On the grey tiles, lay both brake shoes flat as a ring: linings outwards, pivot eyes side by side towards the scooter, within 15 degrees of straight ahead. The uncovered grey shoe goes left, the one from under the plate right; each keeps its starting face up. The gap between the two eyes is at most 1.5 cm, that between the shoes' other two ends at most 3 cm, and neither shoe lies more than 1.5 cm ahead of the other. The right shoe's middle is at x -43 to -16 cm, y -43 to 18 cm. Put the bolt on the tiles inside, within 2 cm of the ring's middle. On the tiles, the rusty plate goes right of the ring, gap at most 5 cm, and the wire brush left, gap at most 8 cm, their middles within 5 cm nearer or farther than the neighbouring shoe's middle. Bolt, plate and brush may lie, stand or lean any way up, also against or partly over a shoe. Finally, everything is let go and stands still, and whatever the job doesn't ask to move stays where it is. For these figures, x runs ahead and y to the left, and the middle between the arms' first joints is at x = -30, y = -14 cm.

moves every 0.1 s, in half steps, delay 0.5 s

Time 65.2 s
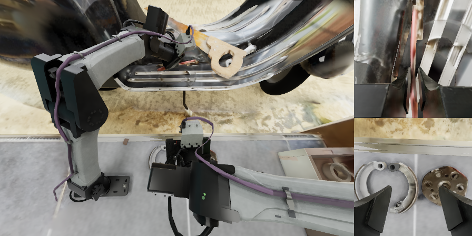C566 R509610271499576565600498504083 L501601369561566544530532410013

R479480550493488506500 L448470436489474496490
R480478566493490506500 L437476424485470497490
R477484550493490506500 L449466446491476496490
R473486551495488505500 L446462445493474495490
R474490555493488504500 L441468438493470495490
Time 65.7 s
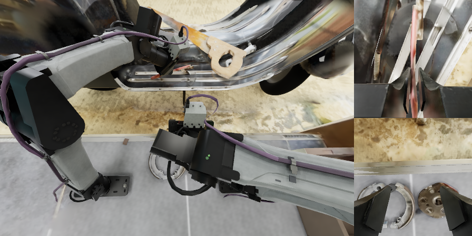C566 R511607284503575566600497499086 L495598357557569544540523411013

R477490569493488504500 L431478422487466499490
R476492555495488505500 L445476441493472497490
R472492556497486505500 L447474440496470499490
R469490562497484505500 L445484432494466499490
R469486581497486507500 L438488418492462502490
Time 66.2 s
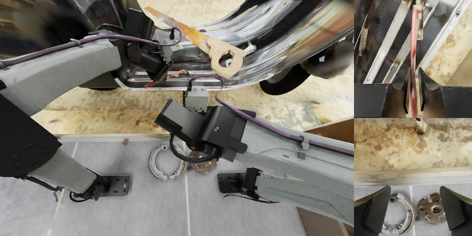C566 R513602294503576565600498497086 L487597345552573544551514415013

R469490562498488509500 L454484441496470501490
R465492561500484508500 L459486438498468502490
R460494567500482508500 L463496428498466502490
R460492583502482508500 L461504410497462505490
R454492593504482507500 L464502408499460506490
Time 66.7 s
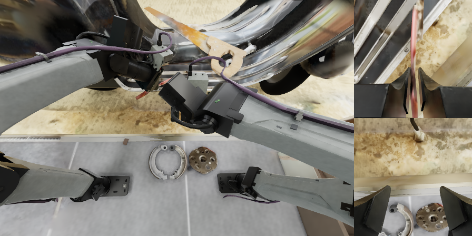C566 R514599306504577564600497497086 L478596333545577546565508424013

R448492594506480509500 L465502412502458508490
R443494593508478508500 L465510412502456508490
R440496596510476508500 L465518412500454510490
R436498597512476508500 L465522412502454510490
R431498600514476507500 L465524412505454511490
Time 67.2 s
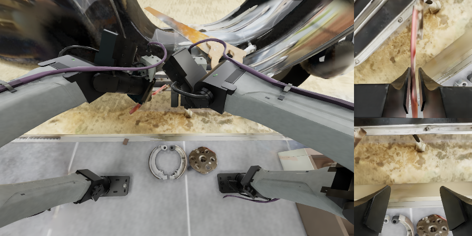C566 R513597318503577564600498498086 L472597319535579550577507436013

R442500577510478506500 L463518439504460509490
R440502579512478506500 L462518441506460509490
R439502584513478505500 L463522437509460510490
R434504595516478507500 L464528422509462512490
R433506602515478505500 L461530419511462512490
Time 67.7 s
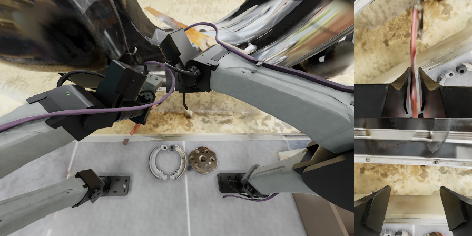C566 R507596334499574567600498505086 L471600301521581554587510452013

R434506604517476504500 L456530424513458511490
R439504590517478504500 L451524439515462511490
R441506590518478506500 L450524442517462511490
R440506594520476506500 L445530441517464511490
R446504584516478507500 L447528455515470513490
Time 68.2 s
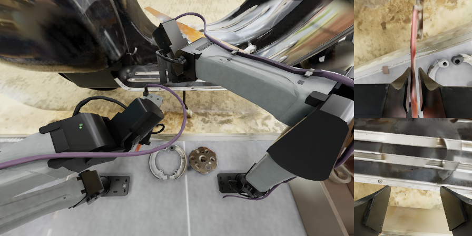C566 R500596347495570571599496511086 L472605286508582557593515466013

R447508584518478506500 L443530456515470513490
R449510580518478506500 L445526459519472510490
R448508576518480506500 L446524461517478512490
R450512569516480507500 L446520471517478511490
R455512562514482507500 L446514482519480510490
